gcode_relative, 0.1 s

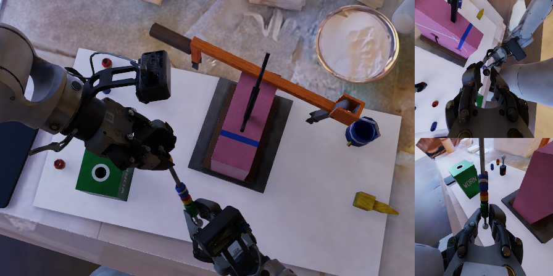R 248 61 73, 38 87 -30, 88 -45 -19, 17. L 299 119 197, -1 -80 -60, -77 -38 52, 15. Camera 222 25 864, 18 7 -98, 36 -93 0

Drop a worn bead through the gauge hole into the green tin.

T1 G91 G1 X0.6 Y-0.5 Z-0.7 A-0.2 B0.1 C-0.1 S0.0
T2 G91 G1 X5.3 Y6.7 Z12.6 A0.0 B0.0 C0.0 S0.0
